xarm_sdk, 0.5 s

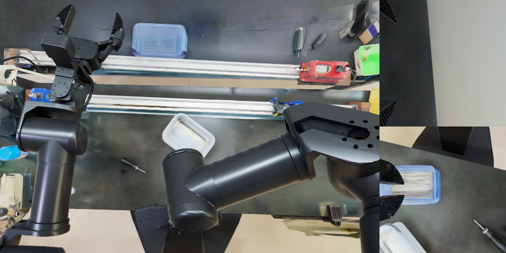R 125 -26 79, 1 1 -100, 96 26 1, 16. L 581 228 178, 95 -14 -28, -15 -99 -2, 105. Camera 289 -19 861, 1 1 -100, 3 -100 -1
right.set_servo_cartesian([125.2, -26.2, 79.0, 179.4, -0.2, 105.4])
right.set_gripper_position(129)
left.set_servo_cartesian([581.2, 227.8, 177.9, -175.8, -73.8, -12.5])
left.set_gripper_position(850)

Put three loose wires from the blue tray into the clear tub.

right.set_servo_cartesian([115.1, -21.3, 35.5, 179.8, -0.3, 105.9])
right.set_gripper_position(120)
